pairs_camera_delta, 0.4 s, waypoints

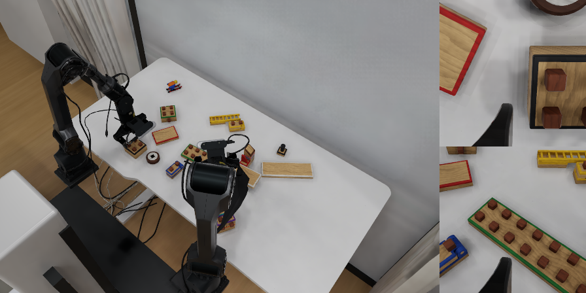R -18 36 1242, -11 -27 96, 99 -11 8, 85. L -327 -29 1427, 1 61 79, -63 62 -47, 85. Camera 1182, 0 -61 -79

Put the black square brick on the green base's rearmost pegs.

R: position x=-2 y=+2 z=-3 rotation rx=+0.2 ry=-0.7 rz=-0.2 grip=+1 | L: position x=-3 y=+4 z=+3 rotation rx=+0.0 ry=+0.1 rz=+0.8 grip=+1
